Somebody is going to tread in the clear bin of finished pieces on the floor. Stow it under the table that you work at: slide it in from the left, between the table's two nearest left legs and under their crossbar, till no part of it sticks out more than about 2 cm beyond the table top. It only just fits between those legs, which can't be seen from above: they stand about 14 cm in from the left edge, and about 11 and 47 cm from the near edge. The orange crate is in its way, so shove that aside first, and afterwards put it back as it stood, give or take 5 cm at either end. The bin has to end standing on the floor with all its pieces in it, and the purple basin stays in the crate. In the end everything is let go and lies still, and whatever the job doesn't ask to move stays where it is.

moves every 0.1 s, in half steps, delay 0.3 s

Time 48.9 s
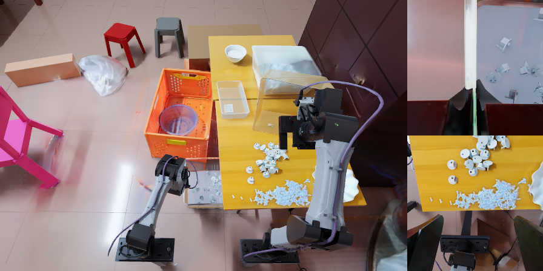C556 R574666351498587550600499505087 L478837387510578561599487501003

L503496505
L503496505
L503496505
L503498503
hold
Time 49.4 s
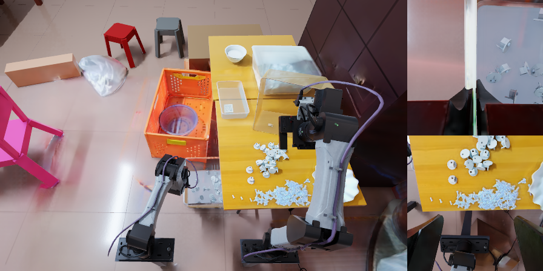C556 R574666351498587550600499505087 L478836387510578562599487501003

hold
hold
hold
hold
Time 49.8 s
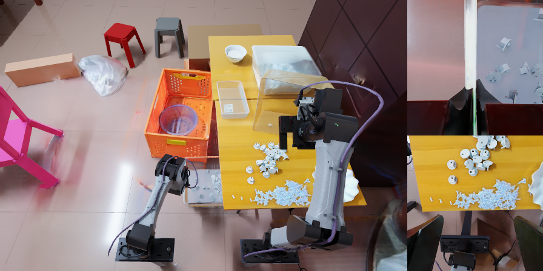C556 R574666351498587550600499505087 L478836388509577563599487501003

L509502502
L516500506500502500498
L529500511500504500498
L538502514
L548508505496504499498
L550514492492502500498
L544520479487500499498
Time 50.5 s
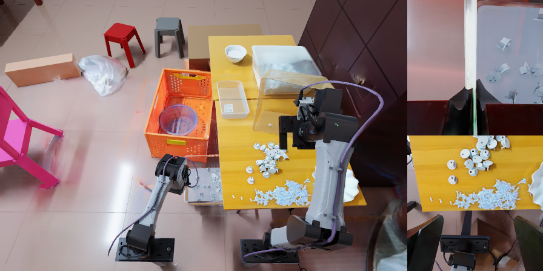C556 R574666351498587550600499505087 L479835391510575565599487500003

L541522474486498501498
L543522475487498499497
L544522477489496498497
L551522480489496498497
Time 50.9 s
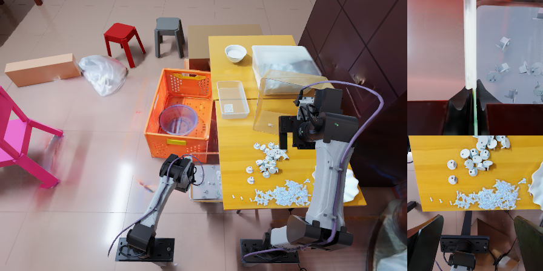C556 R574666351498587550600499505087 L487833394511574566599487497003

L557524480489494498497
L569528479489494496497
L578532475490494494497
L582536474490494494497
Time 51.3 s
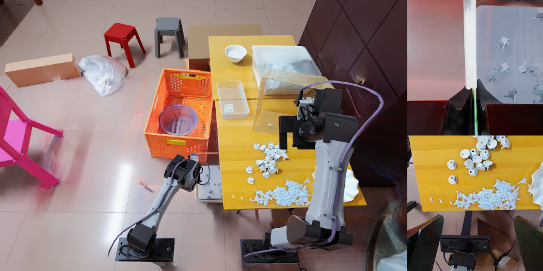C556 R574666351498587550600499505087 L496833395513574566599486496004

L584540474492494492497
L555538472492494494497
L547538474492494494497
L540536478492492494496
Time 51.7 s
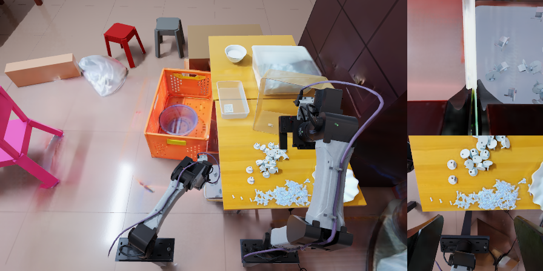C556 R574666351498587550600499505087 L510832395513575565599486496004

L541536482495492495496
L528536479495494497496
L524534478495494497496
L520536481495494497496
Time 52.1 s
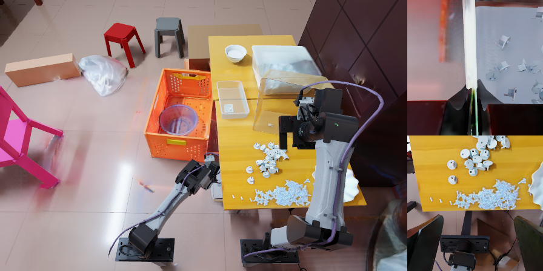C556 R574666351498587550600499505087 L520833395515575564598483496004

L519534483495494497496
L514534482496496499496
L512534481
L508534482
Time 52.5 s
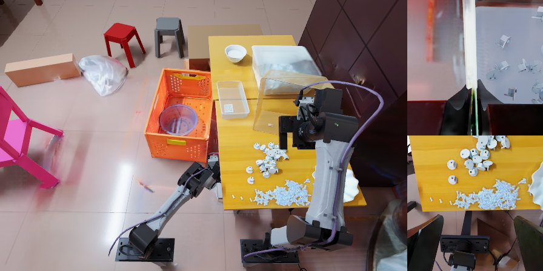C556 R574666351498587550600499505087 L525833395516575564598481497004

L508534482
L508534480
L506534480
L501534479
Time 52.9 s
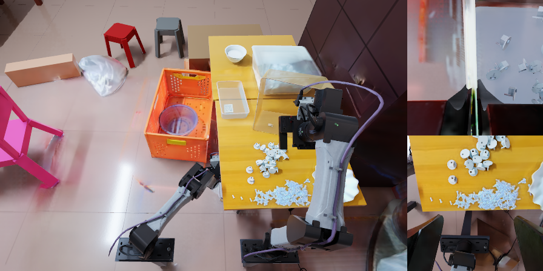C556 R574666351498587550600499505087 L528833395517575564598481497004

L497534480
L493534481
L491534481
L491534481
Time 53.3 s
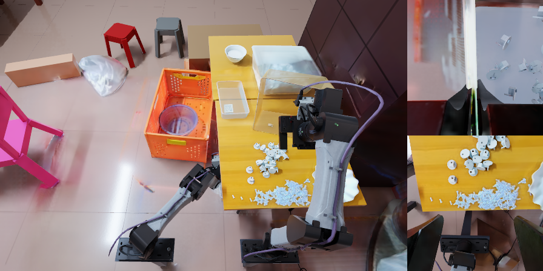C556 R574666351498587550600499505087 L530833395517575564598481497004

L491534481
L489532480
L488528482
L489518488
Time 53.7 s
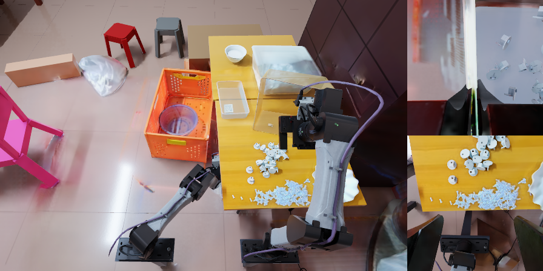C556 R574666351498587550600499505087 L531834395517575564598480498004

L493506497
L499498504
L499496504
L499496504
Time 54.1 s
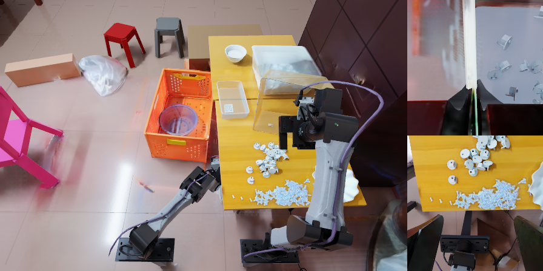C556 R574666351498587550600499505087 L530838392515576563598481499004

L500496502
hold
hold
L500498502500500500540
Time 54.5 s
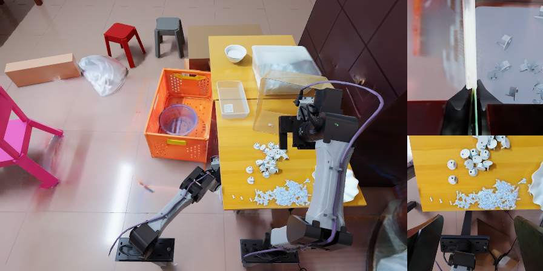C556 R574666351498587550600499505087 L530838392515576563598481499004

L500498502500500500540
L495502497499502502540
L478520478492502510540
L470528470487502513540
L472528470487502515523
L472526470489502513500
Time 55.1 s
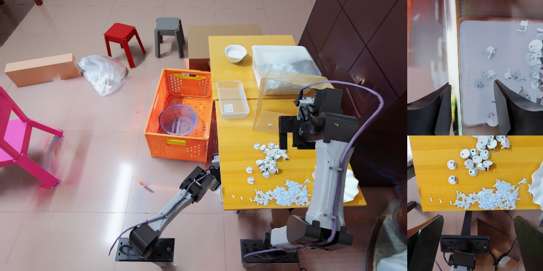C556 R574666351498587550600499505087 L534834397520571567597474499055

L475524473489502513500
L481516482492502510500
L493504496497502505500
L499492502500500498500
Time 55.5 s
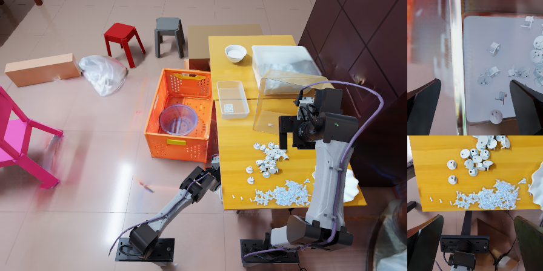C556 R574666351498587550600499505087 L532836394518574565597476500086

L500486508500498492500
L501470512499492480500
L504452526500488467500
L506434542504482456500
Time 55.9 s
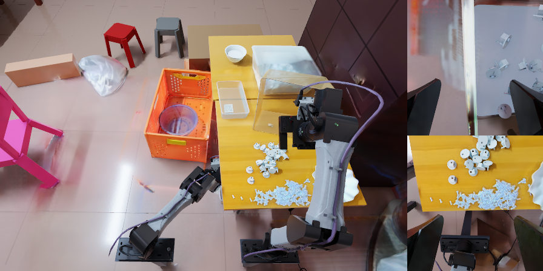C556 R574666351498587550600499505087 L530838391516577562598480499086

L510420557506478447500
L505414563507474443500
L500412560507474443500
L482410562505468445500
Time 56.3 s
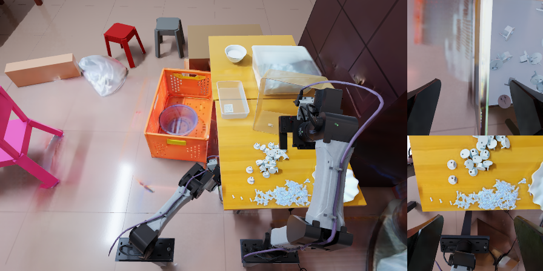C556 R574666351498587550600499505087 L526835390519579559596473505086

L464408566504464448500
L453412569503462454500
L449416570505462460500
L452422565504466464500
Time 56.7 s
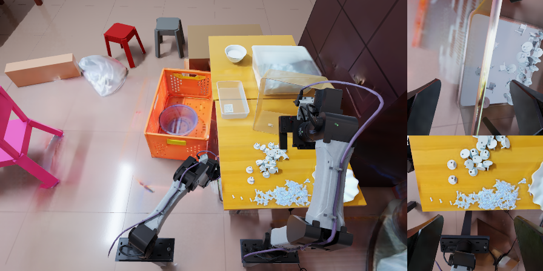C556 R574666351498587550600499505087 L521826395526575561587455519086

L450426559502468467500
L447430556503468468500
L443432555501468471500
L441432555502468473500
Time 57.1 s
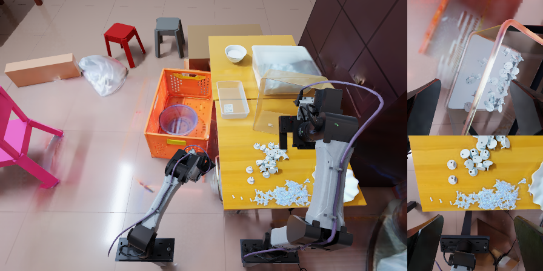C556 R574666351498587550600499505087 L511816403524573564575444536086

L441434553500468473500
L439438547498468474500
L436442542496468474500
L433446539494466475500
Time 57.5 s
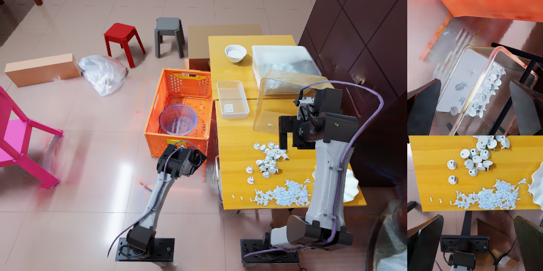C556 R574666351498587550600499505087 L500808410521572566562438548086

L433450537492468475500
L431450537492468475500
L431448537492468475500
L433448537492468475500
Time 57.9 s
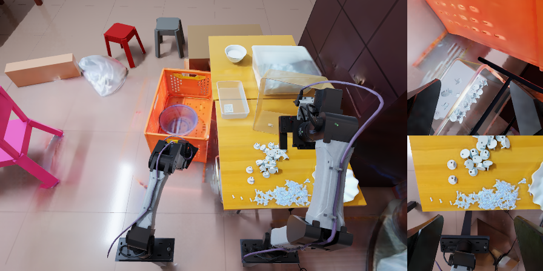C556 R574666351498587550600499505087 L489800417516571568548434557086

L433446539492468475500
L432446543492466475500
L444450542495472479500
L459458551500478482500
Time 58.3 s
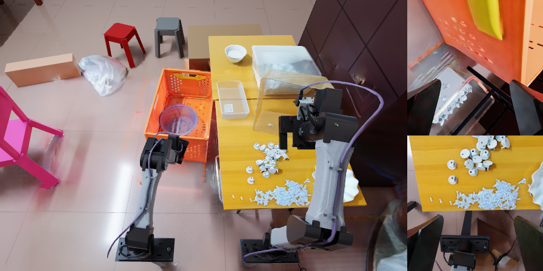C556 R574666351498587550600499505087 L477794421512573567532433567086

L470468554502482483500
L482484556503486485500
L487502550502490489500
L490528537498494490500
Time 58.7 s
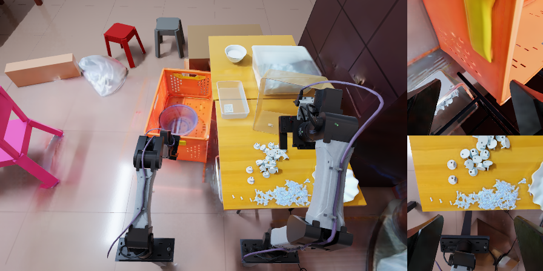C556 R574666351498587550600499505087 L468789426508575565519435573086

L493560522492496492500
L492582510488496493500
L493586506488496495500
L492576510490496494500
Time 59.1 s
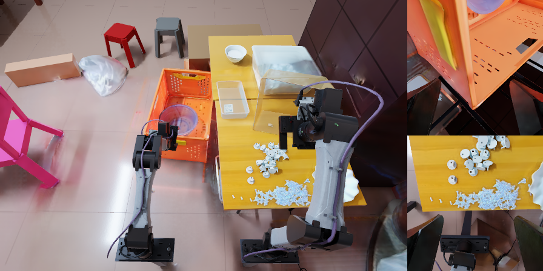C556 R574666351498587550600499505087 L467782437508571570514429569086

L494564516492496494500
L494558516494496493500
L492556510494496493500
L491554498492496494500
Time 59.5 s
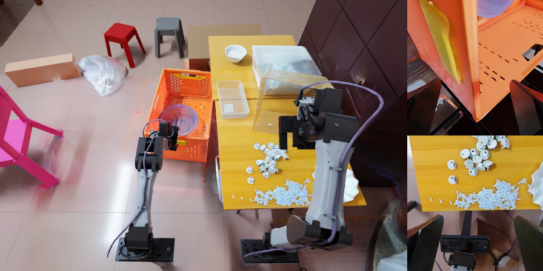C556 R574666351498587550600499505087 L467789441508573568514431571086

L490556494492496494500
L491556496492496494500
L492554500495496495500
L492554500495496495500
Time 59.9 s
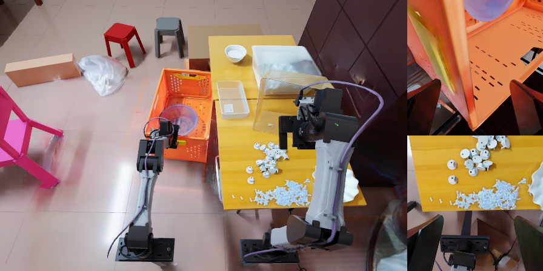C556 R574666351498587550600499505087 L467791444508572568514431571086

L491556498495496495500
L491554496495496495500
L492550492493496496500
L491546488493496496500
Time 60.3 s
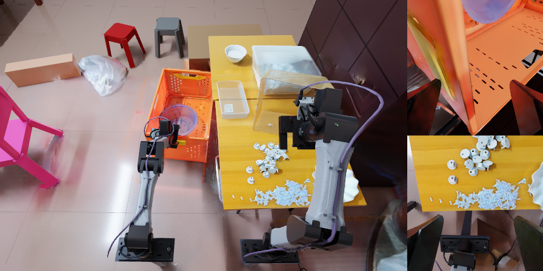C556 R574666351498587550600499505087 L467793446508572568514431571086

L491542488495496495500
L491542488495496495500
L491542488497496495500
L493538487497496495500
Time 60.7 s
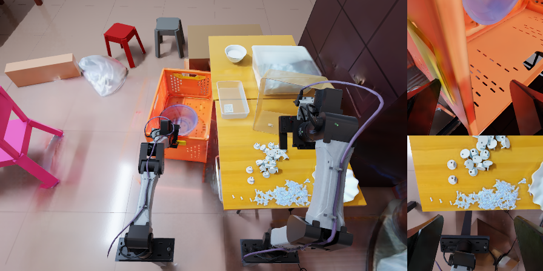C556 R574666351498587550600499505087 L467794447508573568514432572086

L496526491
L500506500
L504492507
L505488511
